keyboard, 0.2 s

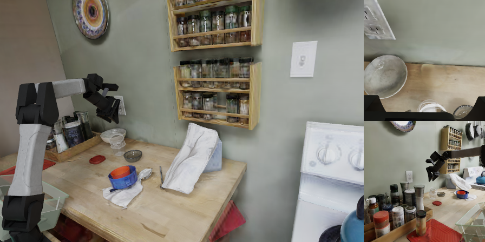R -365 319 978, 32 71 63, 88 2 -47, 47. Camera 494, -3 33 94, 100 8 0

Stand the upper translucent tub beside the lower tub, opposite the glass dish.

> x1
